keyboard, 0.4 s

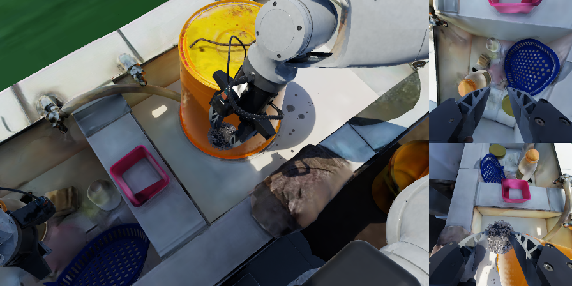R 19 583 270, -39 89 -23, -60 -6 80, 39. L -318 615 77, -15 98 13, 71 19 -67, 31. Camera 725, 0 92 39, 100 0 0

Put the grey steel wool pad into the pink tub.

R> a99 f24 s37 k2 q8 x39
